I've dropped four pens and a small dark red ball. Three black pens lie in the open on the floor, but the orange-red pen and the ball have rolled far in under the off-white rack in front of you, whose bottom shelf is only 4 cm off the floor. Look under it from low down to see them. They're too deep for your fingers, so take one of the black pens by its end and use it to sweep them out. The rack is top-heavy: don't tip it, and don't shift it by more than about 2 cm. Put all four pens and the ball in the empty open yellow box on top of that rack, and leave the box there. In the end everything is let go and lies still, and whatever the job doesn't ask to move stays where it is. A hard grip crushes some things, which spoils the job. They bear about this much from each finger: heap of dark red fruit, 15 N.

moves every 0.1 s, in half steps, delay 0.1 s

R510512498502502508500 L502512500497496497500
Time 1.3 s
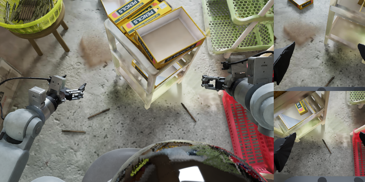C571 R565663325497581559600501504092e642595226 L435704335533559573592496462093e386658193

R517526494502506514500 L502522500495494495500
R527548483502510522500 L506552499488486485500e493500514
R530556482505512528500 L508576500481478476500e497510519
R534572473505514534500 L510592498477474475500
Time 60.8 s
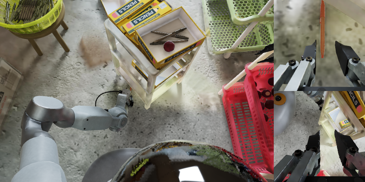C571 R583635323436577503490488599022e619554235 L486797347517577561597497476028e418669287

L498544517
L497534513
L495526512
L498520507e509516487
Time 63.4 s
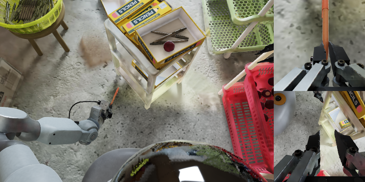C571 R583635323436577503490488599022e619554235 L459785329530574560592495460008e390654273

L493370481507524488493
L504364493509528485493
L509364496509530485493
L513366501511532487493e449422429
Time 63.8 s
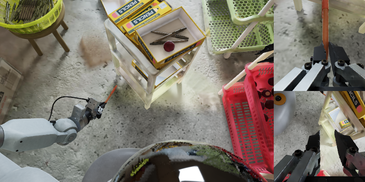C571 R583635323436577503490488599022e619554235 L457762326546568557582490444008e376637263

L517364504513536486493e458432426
L518364506513536486493
L519364510515538488493
L526364512519540487493
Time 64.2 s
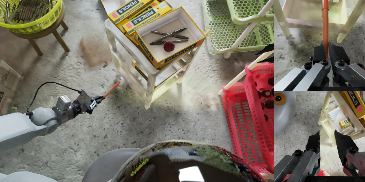C571 R583635323436577503490488599022e619554235 L460735325567559546563488423008e368623250

L524366514519542487493
L527368516520542489493
L524370523522540488493
L528372522522540490493
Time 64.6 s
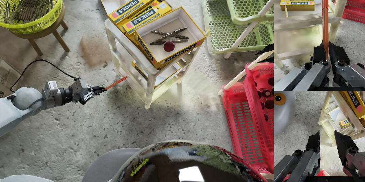C571 R583635323436577503490488599022e619554235 L466709326584547528535494406008e366617245

L529374524523538492493
L538372527523536494493
L542376528522534496493
L550378533520530499493e513524542
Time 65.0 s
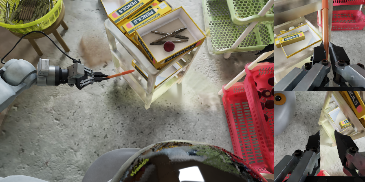C571 R583635323436577503490488599022e619554235 L473683330591539509507507400008e367617249

L553382536521526503493e517526549
L560388540518520508493
L567394545515514511493
L577404552514508515493
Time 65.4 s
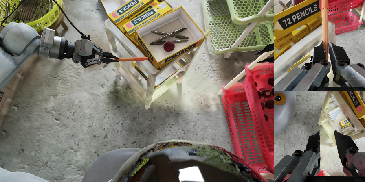C571 R583635323436577503490488599022e619554235 L484661337590543498489518402008e371620261

L583420559511502520493
L592446567506496525493
L593470573501492529493e581488614
L581506566499488527493e580490595
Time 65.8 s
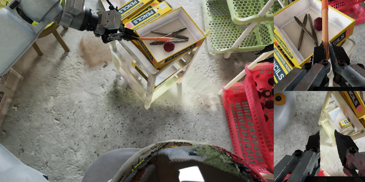C571 R583635323436577503490488599022e619554235 L502648350581558500486520403008e382618281

L568526557496484526493
L543546540494484524493
L530548527495488520493
L511544518496490516493
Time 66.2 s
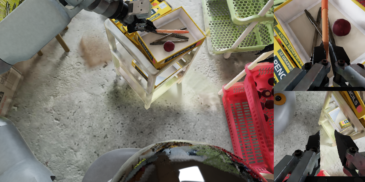C571 R583635323436577503490488599022e619554235 L514655360569572505493514401008e396616296

L506532509499492511493
L501514506499496504493e503480503
Le500480500
L499496504
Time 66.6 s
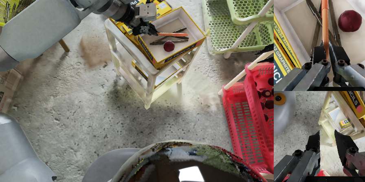C571 R583635323436577503490488599022e619554235 L516661361564577506496511401008e399615298

L500496502
hold
hold
hold
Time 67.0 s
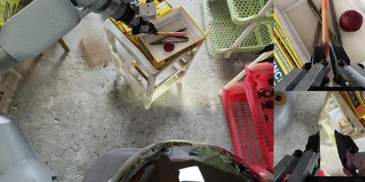C571 R583635323436577503490488599022e619554235 L516661362564577506497511401008e399614298

L500500500502500500516
L500500500502500500516
L500500498500500500512
L500500500500500500505
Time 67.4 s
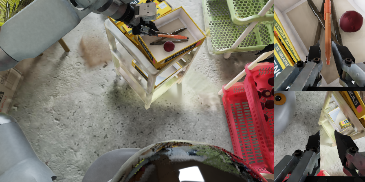C571 R583635323436577503490488599022e619554235 L516660362564577507496512401020e399614298

hold
hold
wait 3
L496488499
L491476498
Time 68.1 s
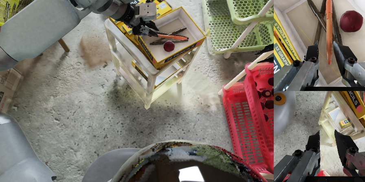C571 R583635323436577503490488599022e619554235 L516660362564577507496512401022e399613298

L485456498
L481444497e489454490
L476424496e486442485
L471416493
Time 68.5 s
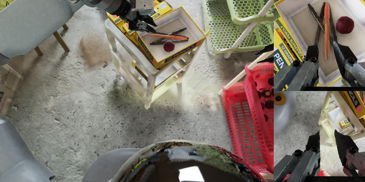C571 R583635323436577503490488599022e619554235 L512651360564577506496512401022e397608296

L470424479
L471436468
L473450466e476462469
L474456472e478458469
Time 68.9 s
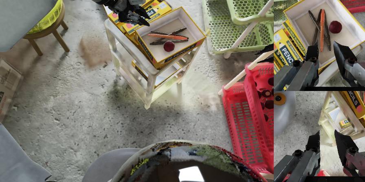C571 R583635323436577503490488599022e619554235 L506636356564577507497512401022e393600292

L473470482
L480476485
L489488490
L497496497e499486494
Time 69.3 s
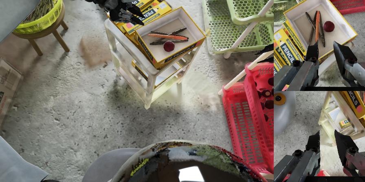C571 R583635323436577503490488599022e619554235 L502630352564577507497512401022e389595287

Le501488498
hold
hold
hold
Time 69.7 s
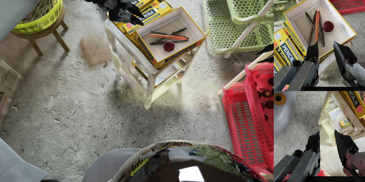C571 R583635323436577503490488599022e619554235 L502630351564577507496512401022e389594286

hold
hold
hold
hold
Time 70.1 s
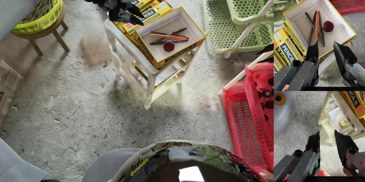C571 R583635323436577503490488599022e619554235 L502630351564577507496512401022e389594286

hold
hold
hold
hold
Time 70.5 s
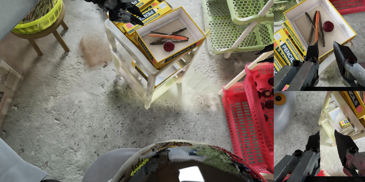C571 R583635323436577503490488599022e619554235 L502630351564577507496512401022e389594286

hold
hold
hold
hold
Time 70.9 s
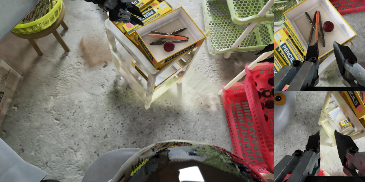C571 R583635323436577503490488599022e619554235 L502630351564577507496512401022e389594286

done
